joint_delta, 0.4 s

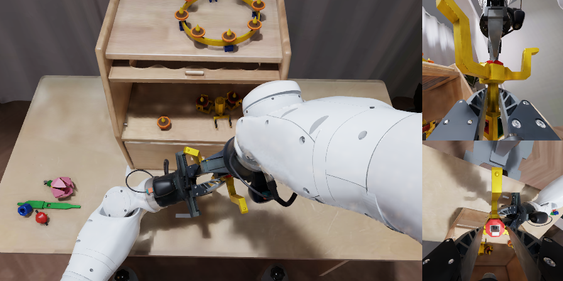R joints 74 -85 -75 -122 -5 -27 1, 384 -83 280, 26 16 -95, -28 96 8, 45. L joints 76 -80 -66 -70 -31 -38 -68, 402 -77 222, 10 -91 41, -93 -24 -30, 18. Camera 94 -45 861, 52 -1 -85, -1 -100 0

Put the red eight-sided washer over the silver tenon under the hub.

R539512497493500466499499 L500499500500498499500482
